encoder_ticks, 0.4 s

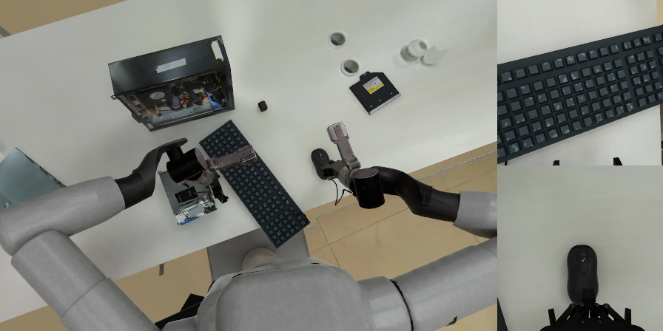R joints 90 81 -128 -133 109 18 -51, 315 -273 99, 44 -1 -90, 11 -99 7, 0. L joints -94 35 124 -104 -73 47 -19, 316 81 69, -12 -22 -97, -97 -18 16, 71. Camera 174 19 1006, 20 -4 -98, -20 -98 0
3077,2972,588,530,3291,2252,1462,0,983,2445,3456,869,1212,2580,1827,71

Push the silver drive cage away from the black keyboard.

3077,2972,588,530,3291,2252,1462,0,1017,2434,3471,897,1227,2551,1839,71
